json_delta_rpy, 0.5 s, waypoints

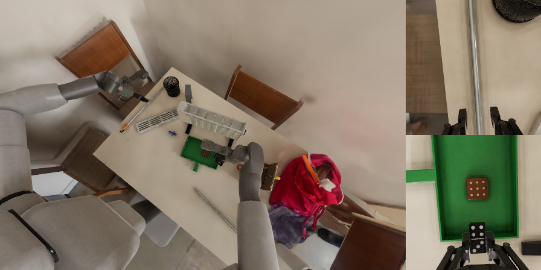R 479 -161 81, -9 32 -94, 97 26 -1, 19. L 516 375 62, 31 -1 -95, -1 -100 0, 30. Camera 353 -161 871, 22 16 -96, 58 -81 0

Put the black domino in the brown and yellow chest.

{"right": {"position": {"x": 0.4, "y": 2.2, "z": 68.7}, "rotation": {"roll": 0.4, "pitch": -0.2, "yaw": 0.0}, "grip": 0.17}, "left": {"grip": 0.41}}
